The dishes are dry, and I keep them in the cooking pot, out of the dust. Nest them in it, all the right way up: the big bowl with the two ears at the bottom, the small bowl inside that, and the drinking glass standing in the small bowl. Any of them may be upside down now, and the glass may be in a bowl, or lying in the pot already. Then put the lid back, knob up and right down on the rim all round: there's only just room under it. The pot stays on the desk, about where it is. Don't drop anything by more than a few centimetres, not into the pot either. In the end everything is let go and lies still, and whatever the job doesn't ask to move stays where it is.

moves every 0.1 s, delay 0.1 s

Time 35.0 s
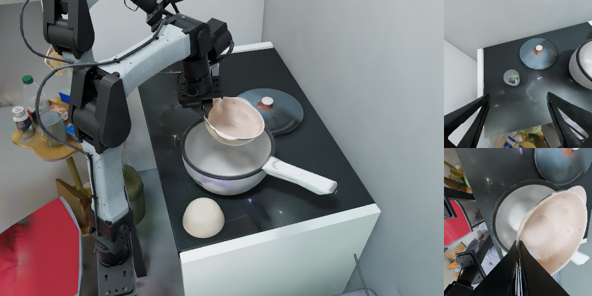C544 R491658442510598517599489506004 L470643530570571513508511401094

hold
R499509500
R499519500
R498539499499500502497
R494553494498500503497
R493554493498500503497
R492550492498500503497
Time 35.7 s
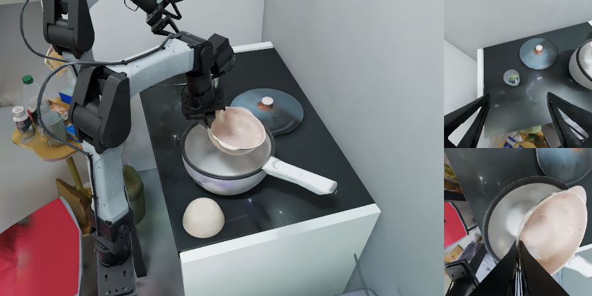C544 R492671444510598517599489506004 L470643530570571513508511401094

R492540493
R492537493
R493530494
R493526494
R493521494
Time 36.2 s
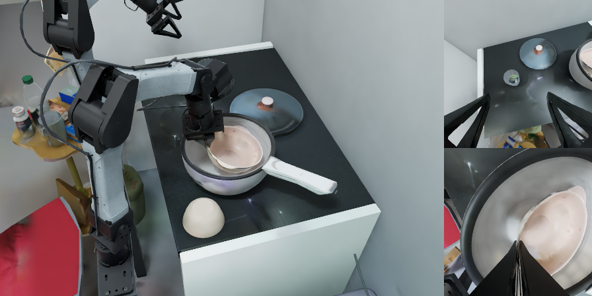C544 R492685443510598517599489506004 L470643530570571513508511401094

R493519494498500503497
R493515494498500503497
R494513495499500503497
R493512495498500503497
R493512494498500503497
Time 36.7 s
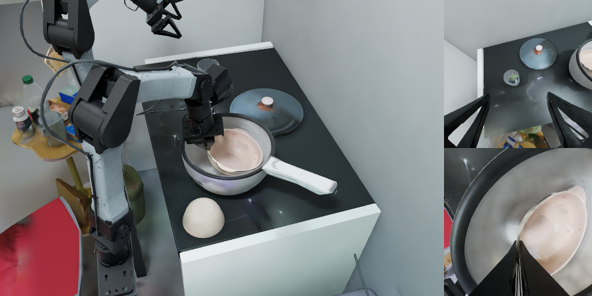C544 R492687443511598518599488505004 L470643530570571513508511401094

R493511495498500503497
R493511495498500503497
R494509496
R497506498
R498503499
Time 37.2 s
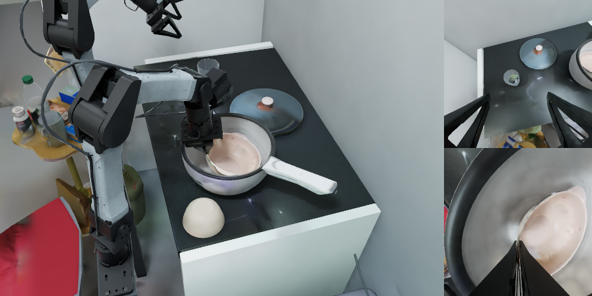C544 R491689442509598516599490505004 L470643530570571513508511401094

hold
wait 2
R499500501501500500515
R499500501500500500515
R499500500500500500511
hold
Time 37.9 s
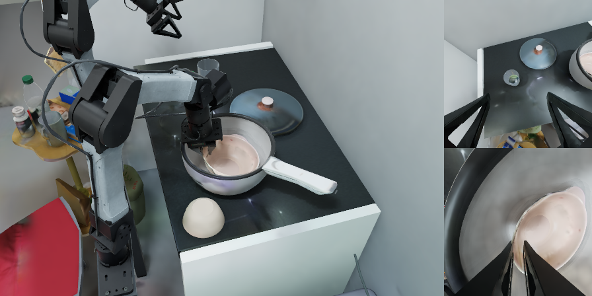C544 R491690442509598516599490505018 L470643530570571513508511401094

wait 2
R499495499
R499490498
R498472497
R500455499
R502439499506502496505
